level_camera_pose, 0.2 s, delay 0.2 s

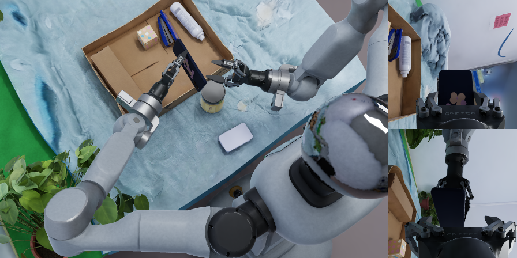R 43 1179 539, -98 -13 14, 13 -99 1, 102. L -37 1184 583, 49 16 86, 27 -96 2, 72. Camera 1443, 0 96 28, 100 0 0
R511795385402487514513401501102 L491796396549516586527404502072

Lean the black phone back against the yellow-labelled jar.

R510794386402485514515401499101 L491792395547509588519402500031
